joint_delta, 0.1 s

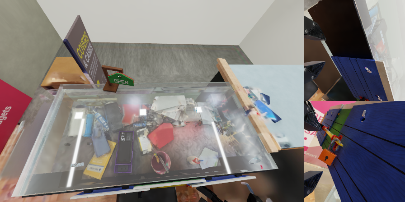R joints 45 -37 24 -70 -73 -28 76, 34 -217 45, 60 80 -8, 38 -37 -85, 78. L joints 88 33 16 -97 18 -50 -22, 10 330 114, 67 -47 -57, -57 -82 0, 43. Camera 164 26 656, 50 -10 -86, -8 -99 7

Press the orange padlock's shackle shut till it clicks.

R492480512479450597511501 L500500500500500500500501
